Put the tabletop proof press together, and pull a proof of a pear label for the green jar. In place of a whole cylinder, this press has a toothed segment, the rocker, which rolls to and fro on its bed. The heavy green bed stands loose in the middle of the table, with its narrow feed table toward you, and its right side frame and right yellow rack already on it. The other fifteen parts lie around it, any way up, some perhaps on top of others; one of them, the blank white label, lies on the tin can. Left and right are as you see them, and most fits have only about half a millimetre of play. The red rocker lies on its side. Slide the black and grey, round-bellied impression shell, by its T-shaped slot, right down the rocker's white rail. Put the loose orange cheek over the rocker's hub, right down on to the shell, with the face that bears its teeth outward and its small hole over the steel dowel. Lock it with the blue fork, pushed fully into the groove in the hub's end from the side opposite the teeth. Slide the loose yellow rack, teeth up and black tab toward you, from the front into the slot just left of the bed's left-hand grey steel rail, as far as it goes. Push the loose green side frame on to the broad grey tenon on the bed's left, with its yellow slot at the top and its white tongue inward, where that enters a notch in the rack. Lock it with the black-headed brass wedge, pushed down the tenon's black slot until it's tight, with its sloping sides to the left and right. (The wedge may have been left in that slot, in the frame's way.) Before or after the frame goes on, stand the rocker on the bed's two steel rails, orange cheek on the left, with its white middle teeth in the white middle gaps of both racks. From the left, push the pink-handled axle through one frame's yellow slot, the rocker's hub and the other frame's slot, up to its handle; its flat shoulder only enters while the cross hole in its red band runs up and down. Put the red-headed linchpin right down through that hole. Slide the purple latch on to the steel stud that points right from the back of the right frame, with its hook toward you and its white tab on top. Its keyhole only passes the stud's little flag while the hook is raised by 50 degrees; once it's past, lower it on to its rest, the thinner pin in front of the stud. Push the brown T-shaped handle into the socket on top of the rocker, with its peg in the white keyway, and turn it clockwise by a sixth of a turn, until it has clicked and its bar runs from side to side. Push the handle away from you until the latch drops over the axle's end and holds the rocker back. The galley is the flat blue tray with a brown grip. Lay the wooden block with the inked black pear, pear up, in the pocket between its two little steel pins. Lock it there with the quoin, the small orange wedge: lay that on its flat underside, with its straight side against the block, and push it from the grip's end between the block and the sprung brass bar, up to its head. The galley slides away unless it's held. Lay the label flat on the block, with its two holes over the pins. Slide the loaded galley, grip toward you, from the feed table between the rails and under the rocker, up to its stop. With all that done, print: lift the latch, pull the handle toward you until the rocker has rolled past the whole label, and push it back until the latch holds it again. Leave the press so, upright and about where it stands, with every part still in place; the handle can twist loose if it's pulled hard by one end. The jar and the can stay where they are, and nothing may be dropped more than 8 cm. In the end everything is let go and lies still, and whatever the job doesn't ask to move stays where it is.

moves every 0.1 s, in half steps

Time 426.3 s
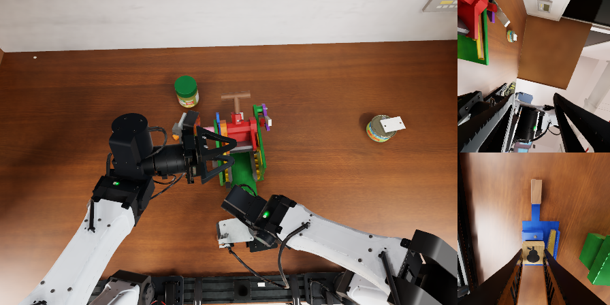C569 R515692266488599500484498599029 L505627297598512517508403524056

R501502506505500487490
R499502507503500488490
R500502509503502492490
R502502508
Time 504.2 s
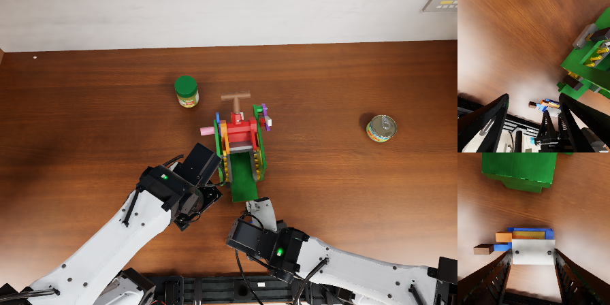C569 R522692264494596529597499522061 L484674281508599510574487565073

hold
R500500500502500499519
R500500500500500500519
R500500500500500500511
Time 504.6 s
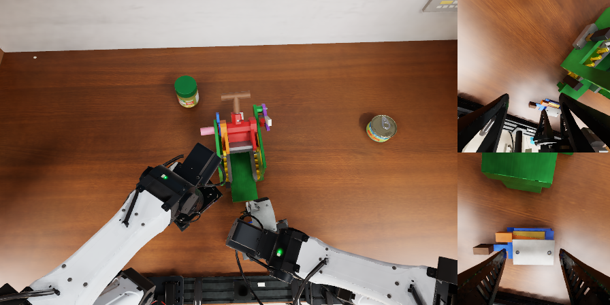C569 R522692264495596529597499523079 L484674281508599510574487565073

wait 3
R499496498 L502500499502504499500
R499492498 L502500499502510499500
R498480496502500504500 L504502494503520501500
R499468494503502507500 L506502488505532502500
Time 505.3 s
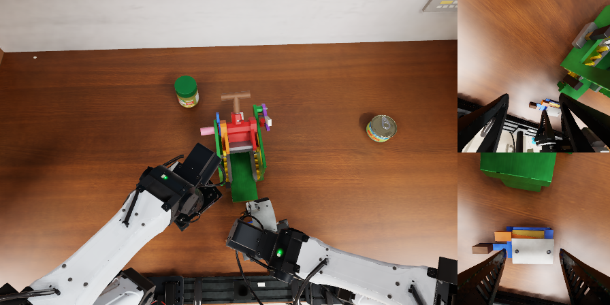C569 R522692263495596529597498523079 L485675281508599510577487563073

R509452496505508511500 L510502484507542501500
R521442501506514513500 L513500481510550502500
R540442510505524511500 L513498481512554501500
R556444516504534509500 L512496483513556500500
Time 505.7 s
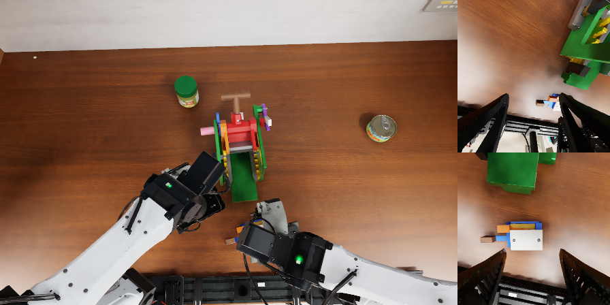C569 R528684262493595531598501518079 L487676277510599511589486544073

R543458517503530507500 L507496488511544499500
R545460521503532507500 L508494489509542500500
R557460522503536505500 L510496489509542500500
R554458521503534507500 L510496489509540500500
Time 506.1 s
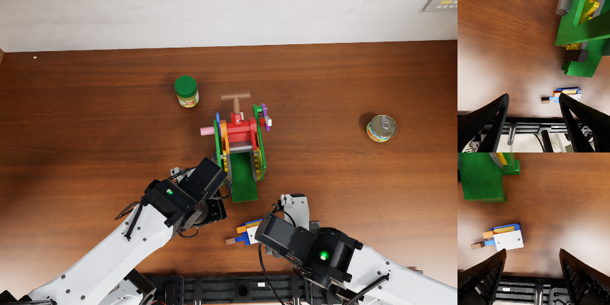C569 R537680264499595532600501501079 L488677275511599512596486525073

R551454524506534508500 L510496484511544499500
R556454524504534505500 L514496482511550499500
R544456523505530506500 L515496480513556498500
R525458521506522508500 L516498482513560498500
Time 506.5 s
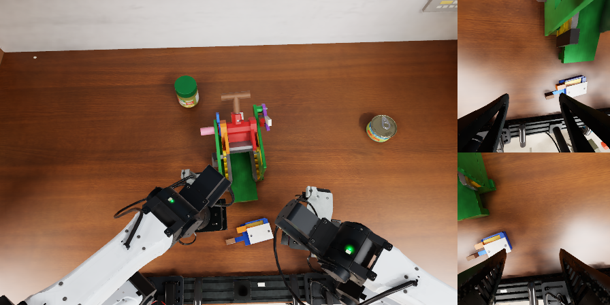C569 R547676267504595532599501484079 L490677272514598513599486502073

R511468515505512506500 L515498480513560498500
R501474511504506505500 L515498480512560501500
R497478508504504505500 L515496480512560501500
R497478508503504505500 L516496482513560500500
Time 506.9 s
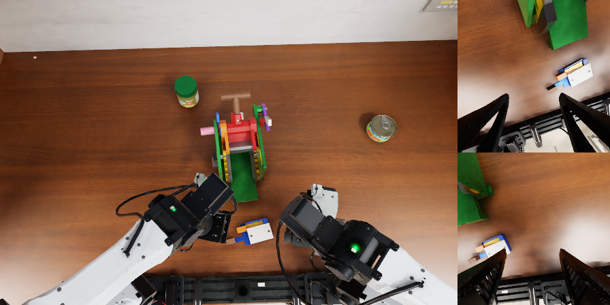C569 R548675267504595532598502481079 L491678268517598512596487474073

R497478508504504505500 L516496482513560498467
R497478508504504505500 L515498480511560499467
R496484506503502505500 L515498480511562499485
R497490504 L517498479513562498500
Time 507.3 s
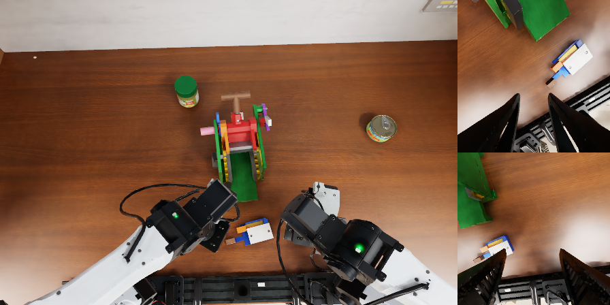C569 R548673268503594533598504480079 L493679264519598511585489448041

R498496501 L517498479513562498500
L517498479513562498500
L517498479513560498500
L517498479513560498500
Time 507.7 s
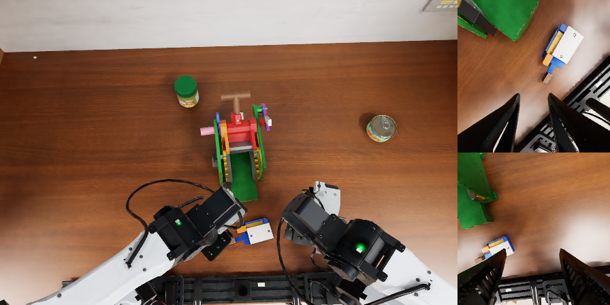C569 R548672268503594534598504480079 L494680261521597510567493426041

L517496479512560497500
L517496479510560498500
L517502479510558498500
L519508480510556498500
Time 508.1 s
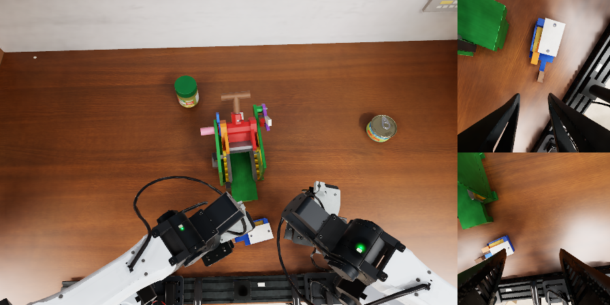C569 R548672268503594534598504480079 L496681258524597508545496411041

L515516484508544498500
L512518488506534499500
L508520489503524501500
L506516490501520502500
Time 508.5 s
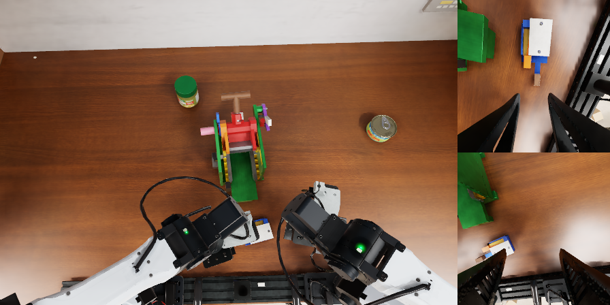C569 R548672268503594533598504480079 L497683257525597507531499405041

L506516493500514500500
L506516495500510500500
L506518493500508500500
L504512494500508500500
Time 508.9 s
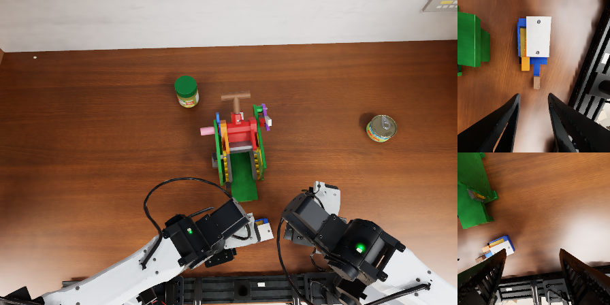C569 R547672268503594533598504480079 L498686257525597507528500404041

L501506493500506500500
L502502495
L502502495
L503502496
L501502497
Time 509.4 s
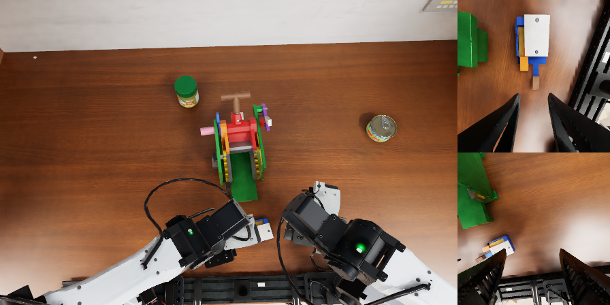C569 R547672268503594533598504480079 L498686256525597507527500404041

hold
hold
hold
hold
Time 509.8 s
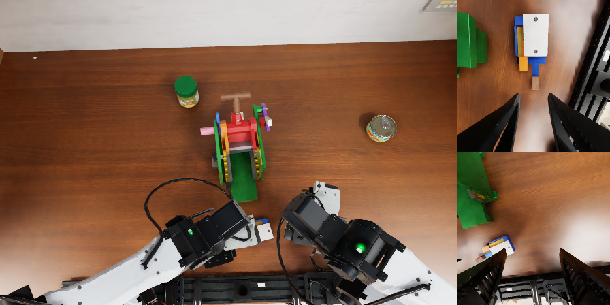C569 R547672268503594533598504480079 L498687256525597507526500403041

L505514497
L508528498
L507538497
L503536496496500502500
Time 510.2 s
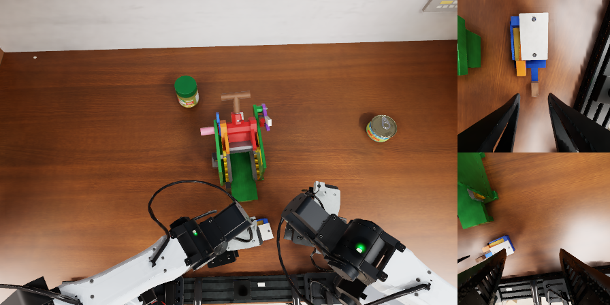C569 R547672268503594533598504480079 L500691256526596507524500403041

L503530496
L501524497
L501516497
L502516499
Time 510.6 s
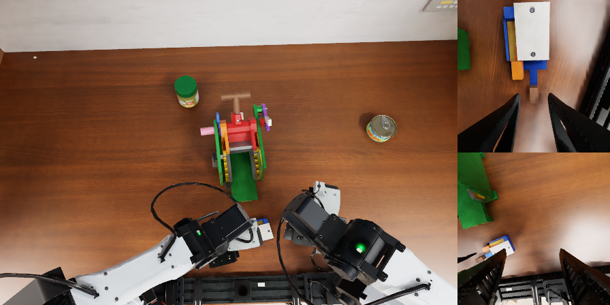C569 R547672268503594533598504480079 L501695256527596506524500403041

L503516501
L500516500
L499514498
L502512499
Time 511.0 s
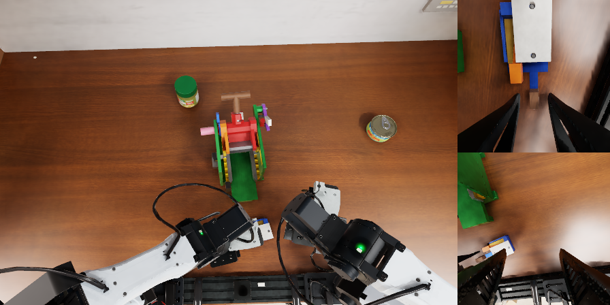C569 R547672268503594533598504480079 L501697256527596506524500403041

L500508500
L499504498
L497504499
L497504499
L497504499
L497504499
L497504499
L497504499
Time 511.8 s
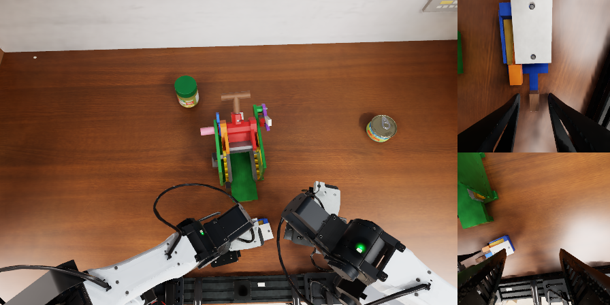C569 R547672268503594533598504480079 L501697256527596506524500403041

L497504499
L497504499
L497504499
L497504499
L497504499
L497504499499500503460
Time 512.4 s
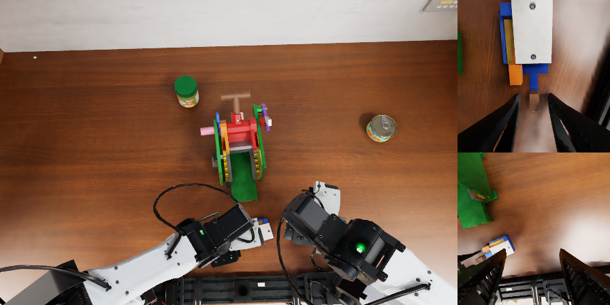C569 R548672268503594533598504480079 L502697257527596507524500403028

L497504499499500503460
L497504493496500502486
L495504494497500504489
L495504494497500504489
L496504495499500503489
L496504495
L495504494
L495504494
L495504494
L495504494
L495504494
L495504494
L495504494
L495504494
L495504494
L495504494
L496504495
L495504494
R505500502500504500500 L496498495
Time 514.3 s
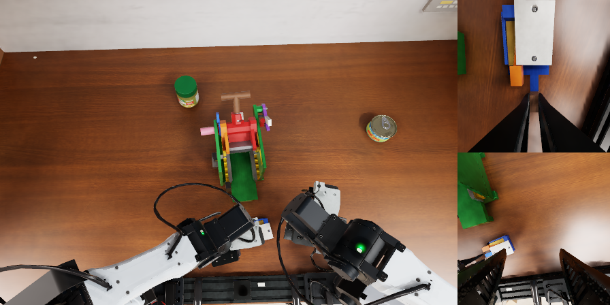C569 R548672268503594533598504480079 L502697257527596507525500403012

R511500504500508500500 L496492495500500500490
R522500509500516500500 L499472498502498495490
R532500511500522500500 L503452501505496491490
R540500514502526499500 L508424507507488488490
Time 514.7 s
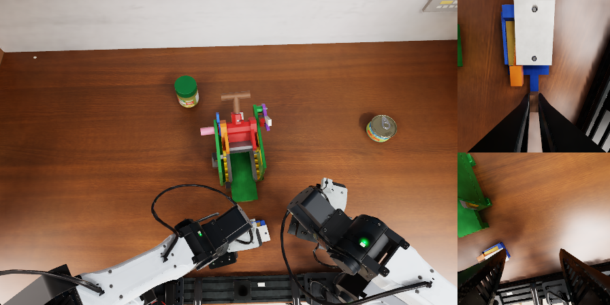C569 R551672270506594533596504471079 L499696255525597505526499403012

R544500514503530501500 L520402519510482484490
R536500512502524499500 L531402528513482481490
R536502510500522500500 L541390540517474479490
R538504511499524498500 L532384540515468484490
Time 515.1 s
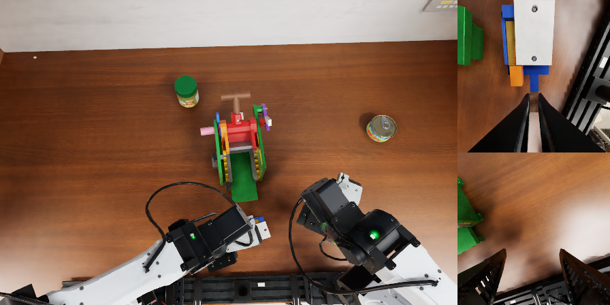C569 R557672272510594532590505457079 L499686255525597507534498406012

R536504510499524498500 L530386539514466487490
R533504509500522500500 L532380545515460484490
R534502511500522500500 L529376544513454485490
R524502509500516500500 L525394539513462485490
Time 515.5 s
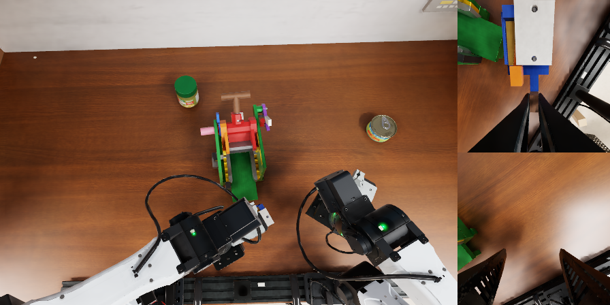C569 R563672274515594530583504445079 L502673258524597511550498414012

R517502508500512500500 L526408541513458485490
R512502507500508500500 L520422537511452490490
R508500507 L522436536511446490490
R501500506 L522448538511442490490
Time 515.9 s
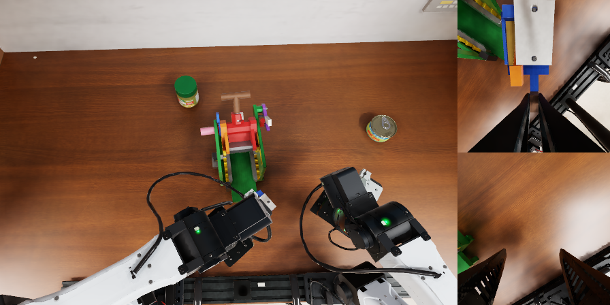C569 R566672274517594528580503440079 L505666261521596516568498426012

R498498505 L518458538510440493490
R496498506 L516462539510438493490
R496498506 L519462540512438492490
R496498506 L519460540512438492490
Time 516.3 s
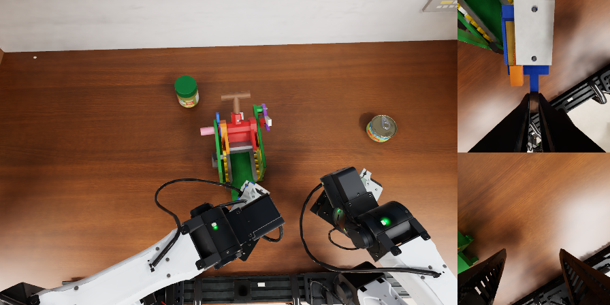C569 R566672274517594528580503440079 L507667263513597520585499448012

R498498505 L518462538512438492490
R497498504 L520466537514438491490
L524484526514440491490
L528500518514440491490
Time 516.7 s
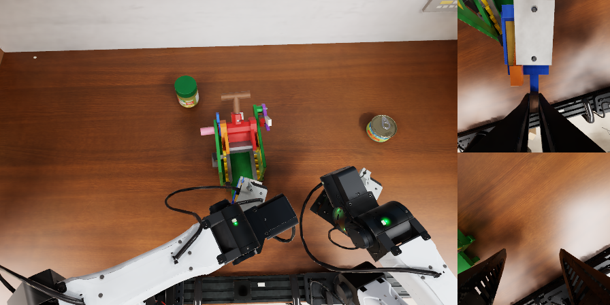C569 R566672275517594529580504441079 L510669265505597522596501473012

L532520507512442492490
L535532503513446490490
L528532502514454491490
L514534507512462497490
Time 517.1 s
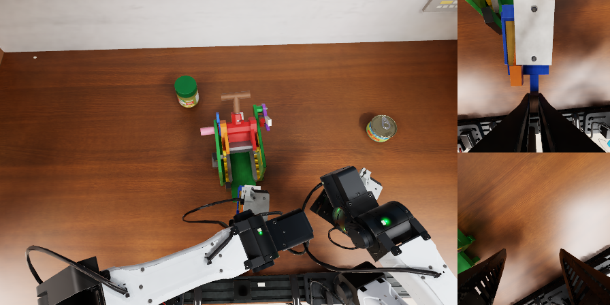C569 R566672275517594529580504441079 L516677263502597524600499496012

L508532512511468499490
L508528516513474498490
L505518515513480498490
L501510522513484498490
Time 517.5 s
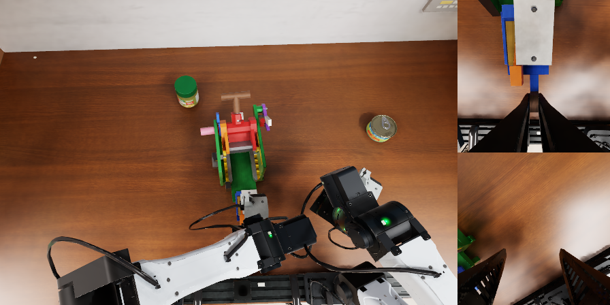C569 R565672275517594529580504441079 L517684263499597523600499508012

L501506526513488498490
L500504529513492498490
L498502528511494499490
L495498527512496501490
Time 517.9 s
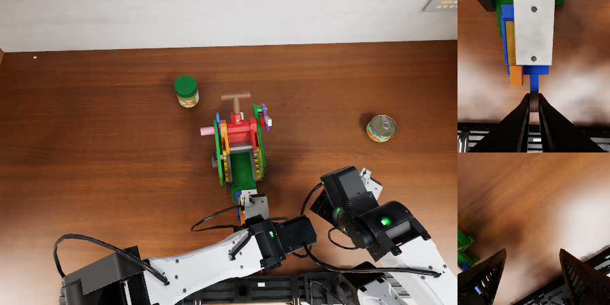C569 R565672275517594529580504441079 L518686264500597525599498510012

L494500529510496502490
L493502532507496501490
L493502528507496501490
L492500521505498502490
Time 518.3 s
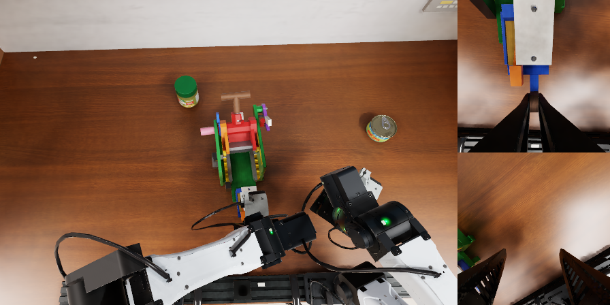C569 R565672275517594529580504441079 L519687266500596527599497512012

L492500515
L492500515
L492500515
L492498515
L493498512
